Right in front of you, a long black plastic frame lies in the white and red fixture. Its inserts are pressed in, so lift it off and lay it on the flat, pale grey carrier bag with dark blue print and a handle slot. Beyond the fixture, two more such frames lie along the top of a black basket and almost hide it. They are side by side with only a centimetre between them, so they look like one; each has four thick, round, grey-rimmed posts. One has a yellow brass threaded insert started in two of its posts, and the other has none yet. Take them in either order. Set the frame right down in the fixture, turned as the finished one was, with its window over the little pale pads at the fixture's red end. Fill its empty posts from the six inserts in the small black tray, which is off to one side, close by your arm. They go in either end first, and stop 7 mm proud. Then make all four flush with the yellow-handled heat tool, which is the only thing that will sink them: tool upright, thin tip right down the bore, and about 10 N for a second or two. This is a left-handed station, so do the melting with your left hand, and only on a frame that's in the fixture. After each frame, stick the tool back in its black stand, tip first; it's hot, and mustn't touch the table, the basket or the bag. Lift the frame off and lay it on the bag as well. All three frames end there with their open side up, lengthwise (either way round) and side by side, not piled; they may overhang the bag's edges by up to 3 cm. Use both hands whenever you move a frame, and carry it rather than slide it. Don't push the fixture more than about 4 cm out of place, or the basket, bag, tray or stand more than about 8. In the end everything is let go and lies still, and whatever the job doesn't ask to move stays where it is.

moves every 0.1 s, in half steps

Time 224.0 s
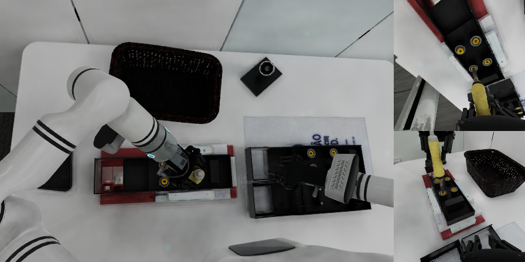C575 R579690270434571525536500593015e674602228 L530670261554579470549499587027e453606243

L502488496
L503450498
L502416499
L470438497
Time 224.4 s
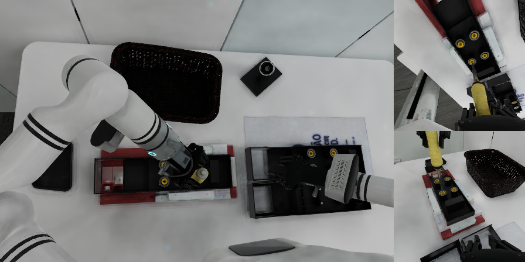C575 R579690270434571525536500593015e674602228 L529660261554579471549499587027e452602244

L445476496
L441496494
L470494497e494504485
L476494498e496506488
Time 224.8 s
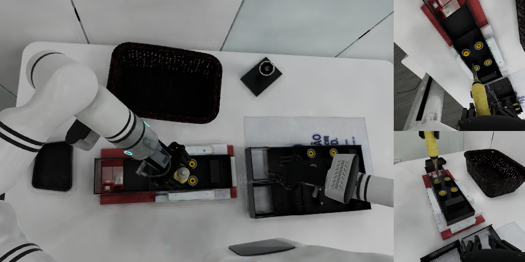C575 R579690270434571525536500593015e674602228 L520658260553579471549499587027e448599240

L476496495
L474496495
L479494498
L484494499
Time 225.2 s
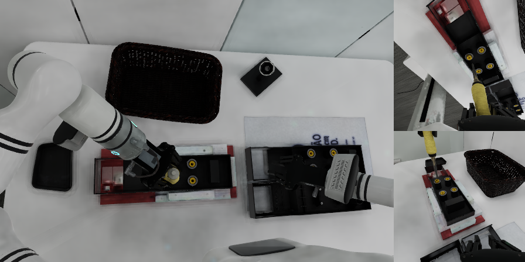C575 R579690270434571525536500593015e674602228 L515658260553579471549499587027e447599238

L488496497
L490496497
L490494497
L492494499
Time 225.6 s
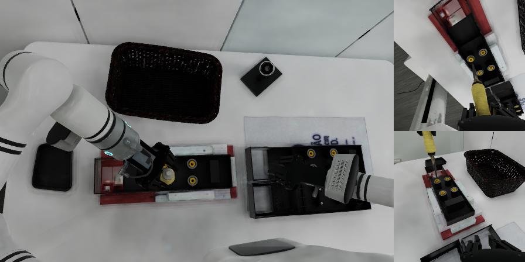C575 R579690270434571525536500593015e674602228 L513658260553579471549500587027e446598237

L492496499
L494496499
L497494500
L499494498
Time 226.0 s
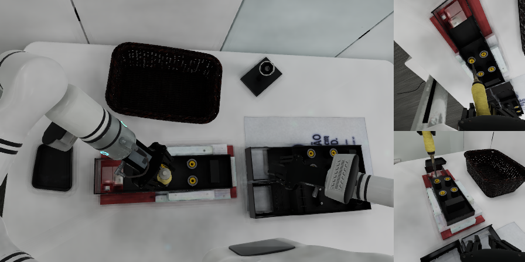C575 R579690270434571525536500593015e674602228 L511658260553579471549500587027e446598237

L502496499
L503496498
L503496498
L503496498
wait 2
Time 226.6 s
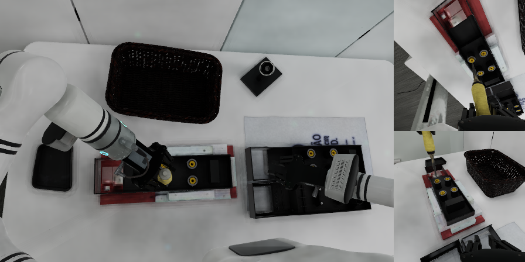C575 R579690270434571525536500593015e674602228 L512658260554579470549499587027e446598237

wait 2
L500504500
L500508500
L500512500
L500514500
L500518500
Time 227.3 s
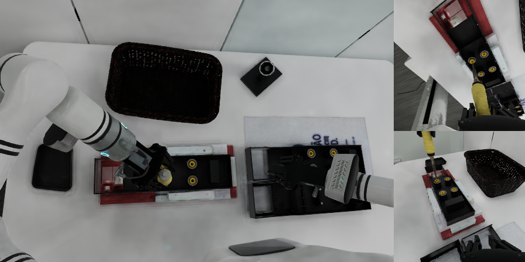C575 R579690270434571525536500593015e674602228 L511659260553579470549499587027e446599236

L500520500
L501520502
L501522502
L501514502
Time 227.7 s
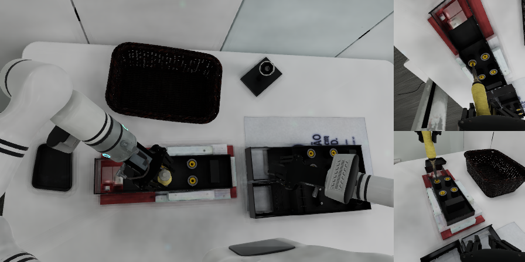C575 R579690270434571525536500593015e674602228 L512663260554579470549499587027e447601236

L500514500
L498518501
L500514500
L501514502
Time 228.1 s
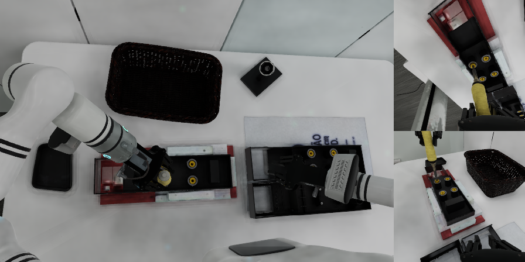C575 R579690270434571525536500593015e674602228 L511665260554579470549499587027e447602236

L500518500
L500514500
L498508501
L497508502
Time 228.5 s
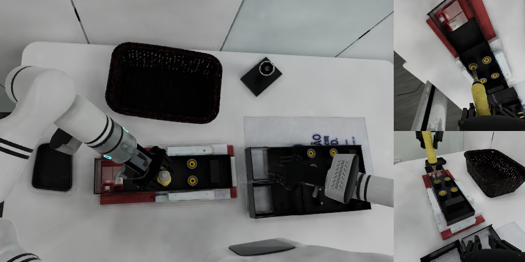C575 R579690270434571525536500593015e674602228 L511667260554579470549499587027e448603235

L497508502
L498508501
L498508501
L497506502
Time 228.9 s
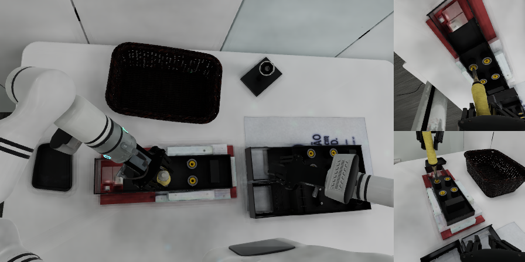C575 R579690270434571525536500593015e674602228 L511668260554579470549499587027e448603235

L497506502
L497508502
L497508502
L497508502
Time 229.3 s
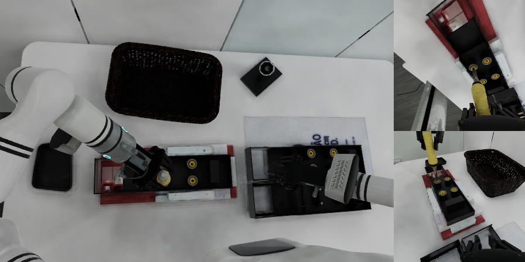C575 R579690270434571525536500593015e674602228 L511668260554579470549499587027e448604235

L495510504
L495510504
L496510501
L496508501
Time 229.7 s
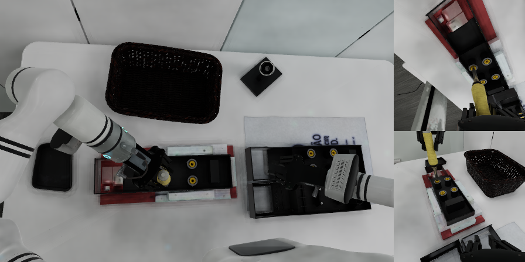C575 R579690270434571525536500593015e674602228 L511669260554578470549499587027e448604235

L496508501
L496508501
L496508501
L496508501
L497508502
L497508502
L496508501
L496508501
L497508502
L497506502
L496506501
L496506501
L496506501
L496506501
L496506501
L496506501
L500498500
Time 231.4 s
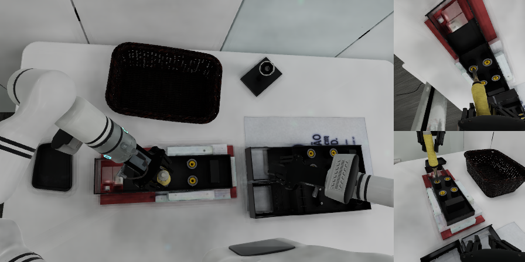C575 R579690270434571525536500593015e674602228 L511670260554579470549499587027e448604235

L503490498
L503452498
L503416500
L528440501
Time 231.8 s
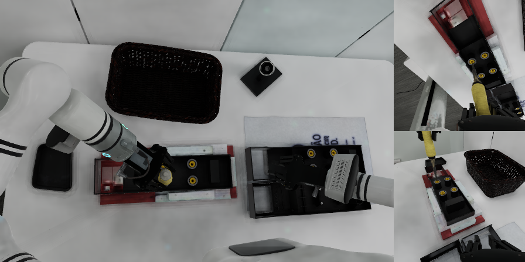C575 R579690270434571525536500593015e674602228 L513660260554579471548500588027e447601237

L550480503
L557496503
L535496504e516518515
L528496501e515518514
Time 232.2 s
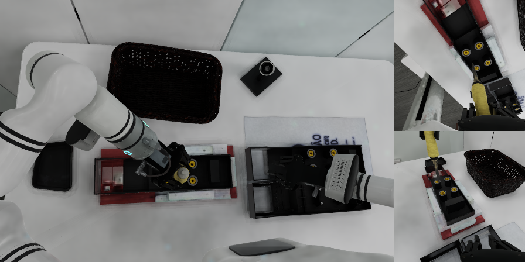C575 R579690270434571525536500593015e674602228 L521659261554579471548500588027e449602241

L530498500
L532498499
L526498501
L520498500
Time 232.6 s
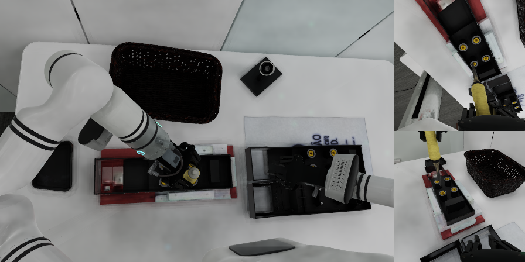C575 R579690270434571525536500593015e674602228 L526659261554579471549500587027e452603243

L517498500
L514498499
L513498500
L513498500
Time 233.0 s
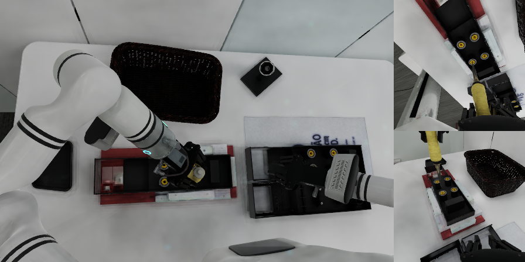C575 R579690270434571525536500593015e674602228 L528658261554579471549500587027e453604244

L514498499
L513498500
L507498500
hold
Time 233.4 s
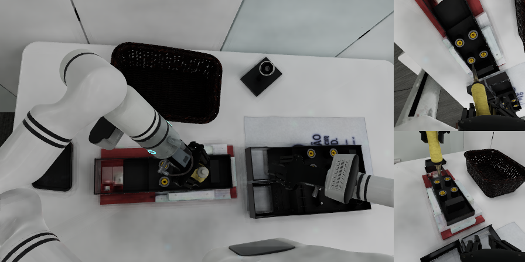C575 R579690270434571525536500593015e674602228 L530658261554579471549499587027e453604245

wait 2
L503508498
L503516498
L502518496
L500518497
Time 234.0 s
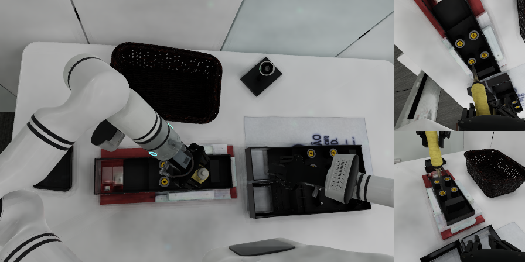C575 R579690270434571525536500593015e674602228 L530661260553579470549499587027e454605245

L500520500
L500520500
L500512500
L500512500
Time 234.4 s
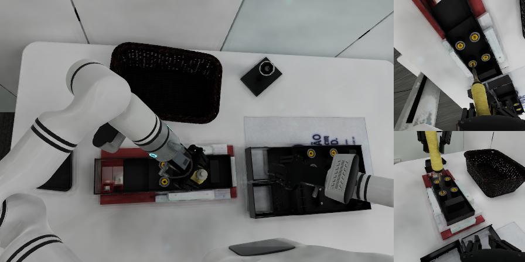C575 R579690270434571525536500593015e674602228 L530664260553579470549499587027e454607244

L501516502
L500512500
L500512500
L500516500
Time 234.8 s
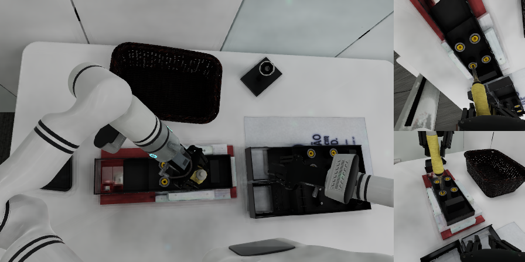C575 R579690270434571525536500593015e674602228 L530667261553579470549499587027e455608243

L500512500
L500510500
L500512500
L500510500
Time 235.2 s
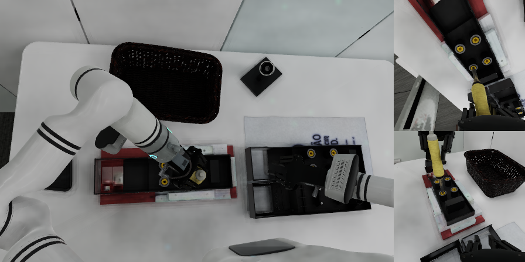C575 R579690270434571525536500593015e674602228 L530669260553579470549499587027e455609243

L498506501
L497504502
L496506501
L496506501
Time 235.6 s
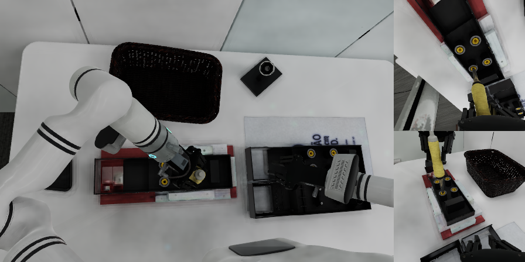C575 R579690270434571525536500593015e674602228 L530670261554579470549499587027e455609243

L496506501
L496506501
L496506501
L496506501
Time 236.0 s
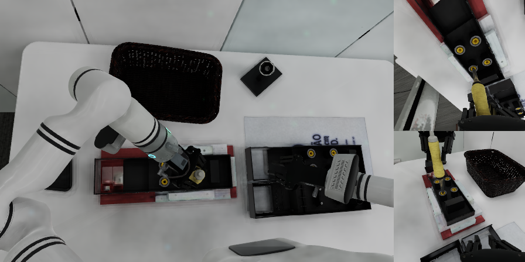C575 R579690270434571525536500593015e674602228 L530670261554579470549499587027e455610242

L496506501
L496506501
L496506501
L494506502
L494506502
L496506501
L496506501
L496506501
L496506501
L496506501
L496506501
L496506501
L500498500
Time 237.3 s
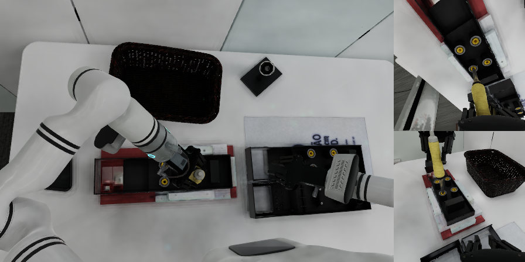C575 R579690270434571525536500593015e674602228 L530670261554579470549499587027e455609243

L503490498
L503452498
L502416499
L496430511505518496490
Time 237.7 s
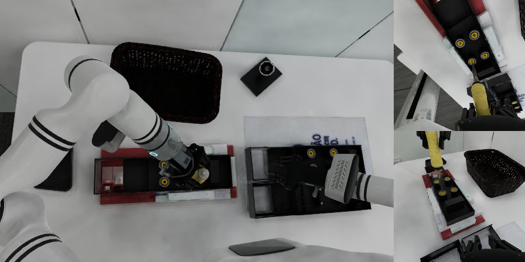C575 R579690270434571525536500593015e674602228 L530660261554579470551499586027e454605246

L493458520511534494490
L495468526511536494490
L498466524511538494490
L498466524511538494490
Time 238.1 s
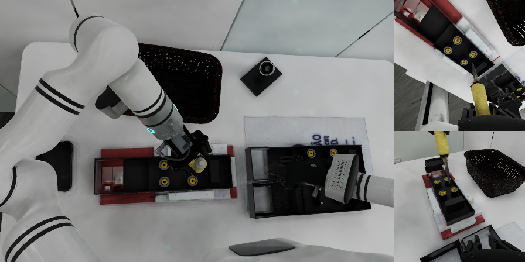C575 R579690270434571525536500593015e674602228 L528654266548580463571490570027e459599255

L498466524511538494490
L499470523512538496490
L501472522514538495490
L505474524515538496490
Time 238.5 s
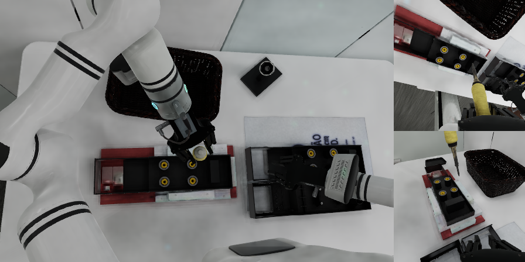C575 R579690270434571525536500593015e674602228 L528648271540582459586482547027e467594263

L505476524514538499490
L509478523514538499490
L511480524514536499490
L515484524517536500490
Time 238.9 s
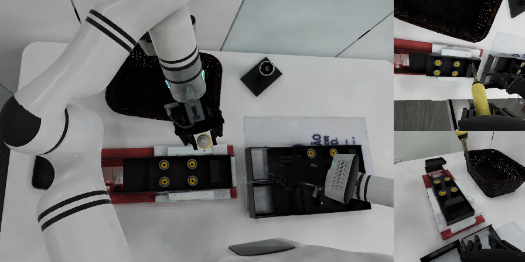C575 R579690270434571525536500593015e674602228 L529645276529586459595477520027e476587269

L518484524517536500490e541456522
L519486523518536501490e541454519
L523484528520536500490
L523488528520536500490
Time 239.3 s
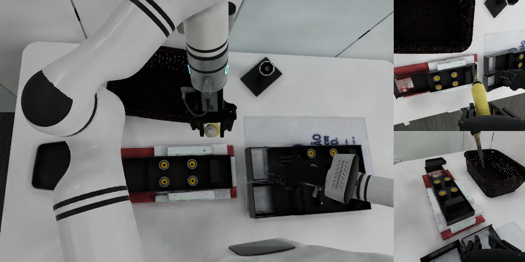C575 R579690270434571525536500593015e674602228 L533642281519592465597477492027e484580273

L523490525518534501490
L523490525518534501490
L523490525518536501490
L523490525520536503490e532468503
